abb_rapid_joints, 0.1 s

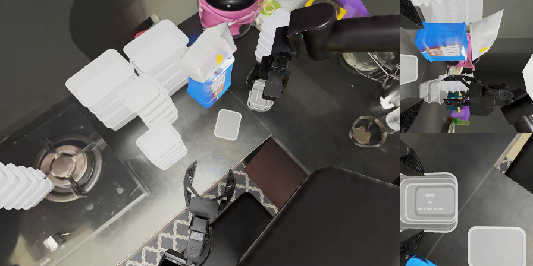R joints -67 -76 94 -97 16 -10 60, 364 -403 76, 0 0 -100, 82 58 0, 77. L joints -1 35 -63 -94 12 -30 7, 278 -90 134, 57 -82 0, -82 -57 0, 97. Camera 181 51 891, 24 -21 -95, -66 -75 0
T_ROB_R: MoveAbsJ [-67.5,-75.8,94.4,-97.3,16.4,-9.8,60.0], vmax, fine, tool0;
T_ROB_R: g_MoveTo 77.2;
T_ROB_L: MoveAbsJ [-0.5,34.8,-63.1,-93.6,11.8,-30.1,6.8], vmax, fine, tool0;
T_ROB_L: g_MoveTo 97.2;

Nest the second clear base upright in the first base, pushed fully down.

T_ROB_R: MoveAbsJ [-67.5,-76.1,94.3,-96.3,16.6,-10.9,59.4], vmax, fine, tool0;
T_ROB_R: g_MoveTo 67.2;
T_ROB_L: g_MoveTo 97.6;
